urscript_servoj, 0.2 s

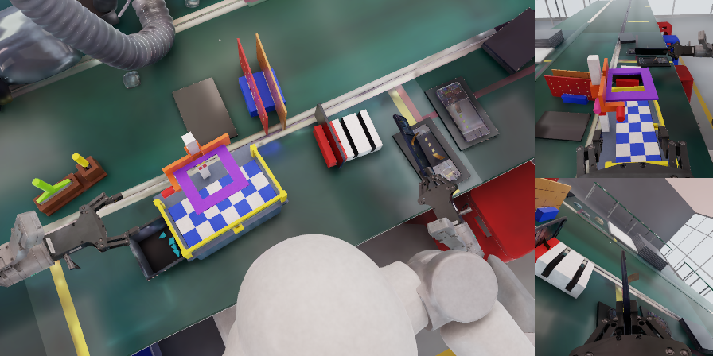R joints -79 14 30 -115 -11 -44 -18, 193 -419 119, 100 -7 0, -5 -75 66, 7. L joints -57 88 63 -99 -74 -1 -74, 345 221 285, 11 -96 -26, -99 -11 1, 67. Camera 90 43 1037, 26 -12 -96, -42 -91 0
servoj([-1.3799, 0.2376, 0.5228, -2.0097, -0.1863, -0.7638, -0.3082]) # right
rq_move(228) # right
servoj([-1.0021, 1.5273, 1.1025, -1.7306, -1.2911, -0.0118, -1.2860]) # left
rq_move(14) # left

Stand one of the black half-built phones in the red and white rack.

servoj([-1.4038, 0.2612, 0.4980, -2.1113, 0.0195, -0.7127, -0.2111]) # right
rq_move(255) # right
rq_move(11) # left
